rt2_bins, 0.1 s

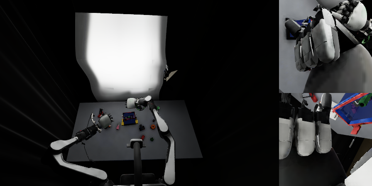R 591 8 152, -6 1 -100, -17 -99 0, 90, tips 25 135 75, 29 18 84, 25 75 10, 40 75 -2, 55 74 -17. L 470 259 159, 28 -7 -96, 45 -87 20, 47, tips 33 -110 72, 34 -38 74, 16 -73 11, 30 -72 -4, 44 -72 -18. Camera -43 -9 1192, 62 -3 -79, -2 -100 3

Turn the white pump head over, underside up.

0 128 128 128 128 128 128 1 128 128 128 128 128 128 128 128 128 128 128 128 128 128 128 129 141 126 126 124 134 114 128 128 128 128 128 128 128 128 128 128 128 128 128 128 128
